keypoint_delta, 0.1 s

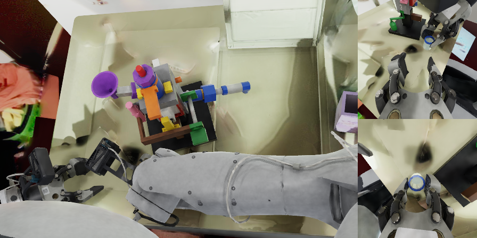R -268 814 175, -41 87 26, 53 0 85, 41. L -374 783 168, 82 39 41, 47 -6 -88, 50. Camera 847, -21 92 34, 97 23 0

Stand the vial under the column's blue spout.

R500500500521500534479500466 L500500500502500496498500504
